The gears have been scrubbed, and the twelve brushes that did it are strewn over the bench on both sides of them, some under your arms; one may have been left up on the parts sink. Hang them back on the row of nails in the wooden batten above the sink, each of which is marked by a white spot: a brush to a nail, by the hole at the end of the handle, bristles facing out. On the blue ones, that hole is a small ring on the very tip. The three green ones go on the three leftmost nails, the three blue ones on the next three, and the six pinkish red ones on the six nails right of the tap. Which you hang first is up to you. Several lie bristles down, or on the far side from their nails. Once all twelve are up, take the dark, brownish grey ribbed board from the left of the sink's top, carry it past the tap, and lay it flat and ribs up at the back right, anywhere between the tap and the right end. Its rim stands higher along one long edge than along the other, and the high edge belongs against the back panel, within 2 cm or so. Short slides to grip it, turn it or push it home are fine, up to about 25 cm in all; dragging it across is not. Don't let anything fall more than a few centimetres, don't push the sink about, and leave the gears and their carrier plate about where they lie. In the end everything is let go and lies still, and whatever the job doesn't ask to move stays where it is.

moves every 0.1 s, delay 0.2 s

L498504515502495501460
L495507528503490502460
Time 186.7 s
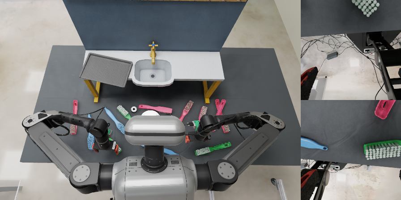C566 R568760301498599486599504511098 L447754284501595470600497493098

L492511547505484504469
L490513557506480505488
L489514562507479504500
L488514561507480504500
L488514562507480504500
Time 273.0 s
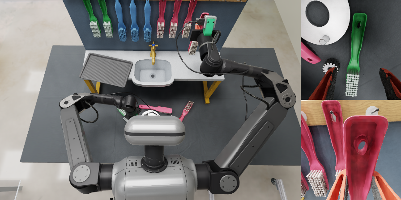C566 R557643404499510599600502501026 L479766337502600502435503424051

R508497522 L502507497
R500505520
R497508517
R494505512
R495503510
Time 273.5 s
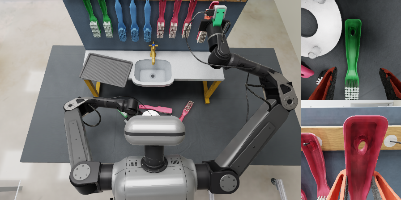C566 R564637413501501600600499499026 L480772335500600500431500428051

R495501507
R495501506
R495501505
R496501504
R496500503
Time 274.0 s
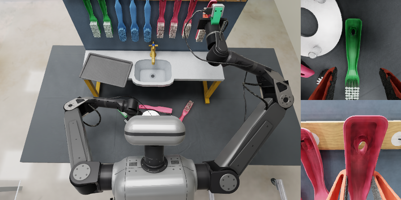C566 R564639417500502600600499500026 L480772335500600501431500428051

R496499502
R496499501
R496499500
R496499501
R497499500
hold
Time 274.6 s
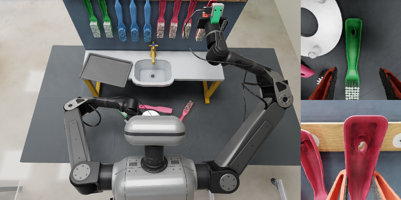C566 R563639417500501600600499500026 L480772335500600501431500428051

hold
hold
R500502501 L500510503
R501505501 L499520506
R501506502 L499530504498499500500
R501505503 L499534502
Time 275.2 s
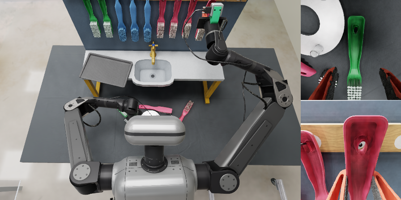C566 R563639418500501600600498500026 L480774337500600502430502428051

R501503503 L500532501
R502501503 L501530498
R501500504 L501523497
R501500504 L501518497
R500501504 L501511498
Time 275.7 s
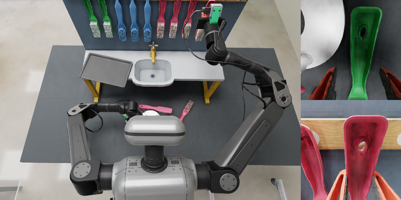C566 R563640419500501600600498500026 L479788339500600501431501428051

R500501504 L501508498
R500500504 L501505498500499500460
R500500504 L501503498500499500460
R500500503 L501501498499500500463
L501501498499500500476
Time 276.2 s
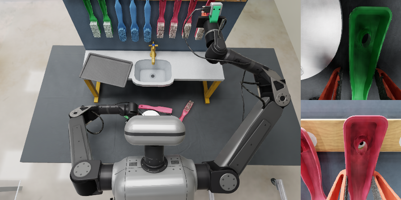C566 R563640420500501600600498500026 L479792339500600501431501428031

L501501498499500500476
L501501499500500500476
hold
L501501498
L501501498
L501501498
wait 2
R500500503 L500493499
R500501506 L500485499
R499503508 L495471506502498499490
R499504509 L489460515505495498490
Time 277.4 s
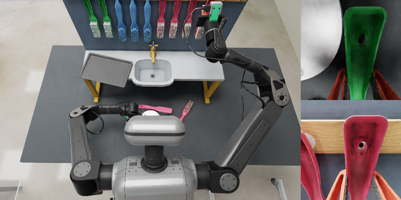C566 R563640422500501600600499500026 L480792337500600500431500427025

R498505508 L480448523509489494490
R499505506 L474443523510485491490
R499503503500500500521 L469438522511482489490
R499501501500500500521 L468437521512480487490
R500500496500500500518 L468436519512479486490
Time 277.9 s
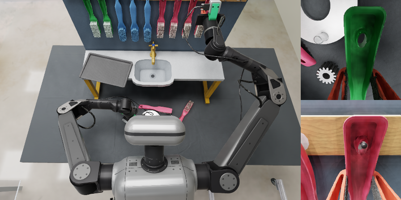C566 R563642425500501600600498500027 L476772341512599508445514418025

R500500491 L468436518511479486490
R500500479 L469435518512479486490
R504501470 L469436518512478486490
R503513468497497497495 L470436520512479485490
R502527471493493494495 L471436522512479485490
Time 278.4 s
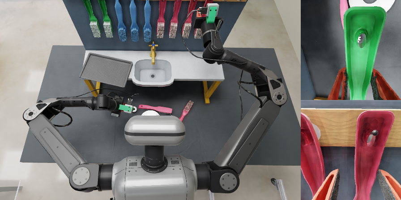C566 R561643421499501600600497501046 L465744348530590531484537409025

R503541471490488488500 L470437523513479485490
R504546470490484484500 L472437524513479484490
R507551469490482483500 L472437526513479484490
R509552468490482482500 L472437528513480484490
R509552467490483481500 L472438529513481483490
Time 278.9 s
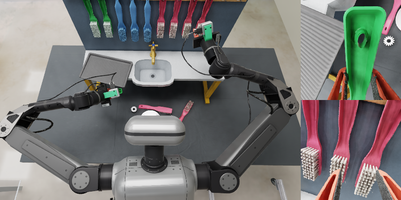C566 R557657405479514597594477524042 L453716358537573558529550418025

R508551467491483481500 L472438531513481483490
R506551467491483481500 L472439531512481483490
R505552467491483482500 L474439532512482482490
R504553467491482482500 L474440533512482482490
R503554467490482482500 L474440533512482482490
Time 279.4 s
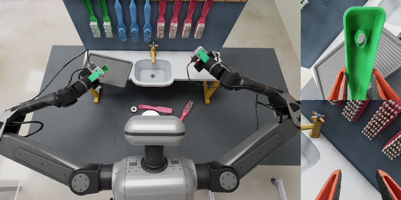C566 R557681389458539582566450557042 L442689372534549580568546443025

R503554468490482483500 L477441534512483482490
R502554468490480483500 L479441534512484482490
R502555468490480483500 L480441534512484483490
R502555468490480483500 L479441534512484483490
R501556468490478484500 L481443532512486485490
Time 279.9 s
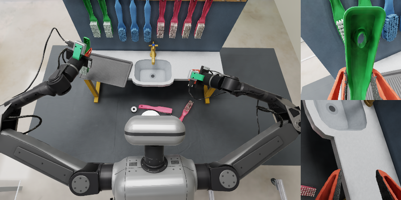C566 R556705374450564559521443580042 L430664390519525595594524475025

R500556469489477484500 L481446529512487487490
R500557473488477484500 L481452524511489491490
R499557474488476484500 L483457521509491494490
R498558475488475485500 L489474520506495497490
R497558476488474485500 L496488520504498499490
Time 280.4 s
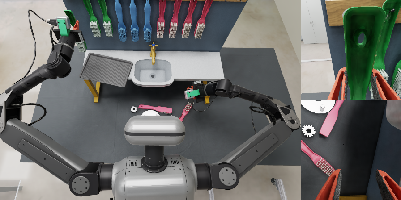C566 R557731362455585529471455585042 L421643405501507600600503499025

R497559477487475484500 L500496517
R496559477486475484500 L500500514
R494555477487477486500 L499496509
R493551477488480488500 L499495506
R493542480491486492500 L498495504
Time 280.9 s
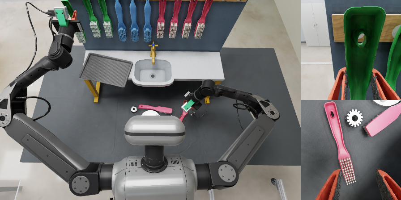C566 R559757353476597498428484567042 L419640414498503600600500502025

R494535483493492495500 L498494503
R497520488495496497500 L498494503
R499509493497498499500 L498493502
R500502497 L499493501
L498493499
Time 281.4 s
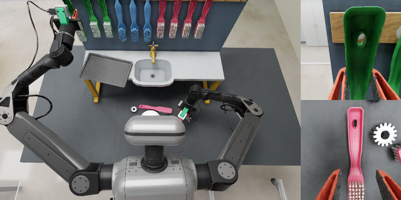C566 R557773346488598483416499554042 L419641416498503600600500502025

L498493499
L498493498
L498493498
L498494498
L498496499
L499497499
L499497499
L499497499
L500498499
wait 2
